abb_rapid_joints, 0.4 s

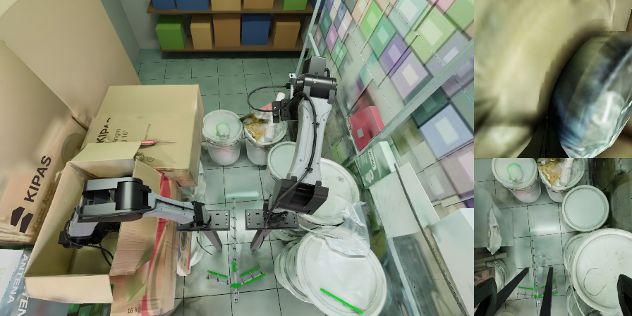R joints -13 78 98 -84 -5 -12, 275 -184 455, 45 -1 -89, 0 -100 1, 98. L joints 100 116 67 -48 42 10, 53 464 163, 67 2 -74, 74 6 67, 0. Camera -188 13 994, 49 -2 -87, -2 -100 1
T_ROB_R: MoveAbsJ [-13.5,77.8,98.3,-84.3,-5.4,-12.3], vmax, fine, tool0;
T_ROB_R: g_MoveTo 98.2;
T_ROB_L: MoveAbsJ [100.5,116.4,66.6,-48.1,41.8,10.0], vmax, fine, tool0;
T_ROB_L: g_MoveTo 0.0;

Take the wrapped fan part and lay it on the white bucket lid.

T_ROB_L: MoveAbsJ [99.4,116.7,66.9,-48.6,44.0,10.8], vmax, fine, tool0;
